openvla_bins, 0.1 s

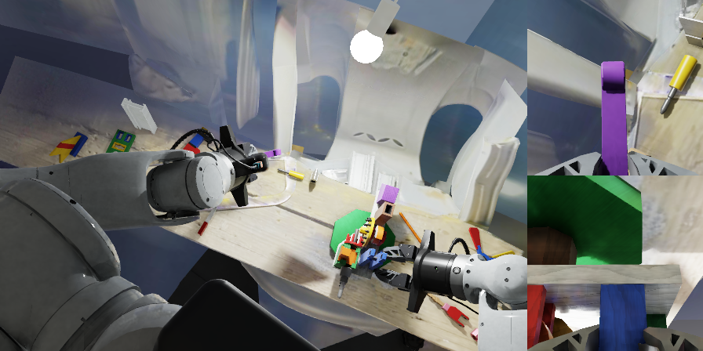R 222 169 868, -67 1 74, -33 89 -31, 22. L -18 -35 896, 40 -19 90, 21 97 12, 11. Camera 972, 0 -33 -94

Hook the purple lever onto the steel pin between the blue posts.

128 128 128 128 128 128 0 137 130 117 138 127 149 0
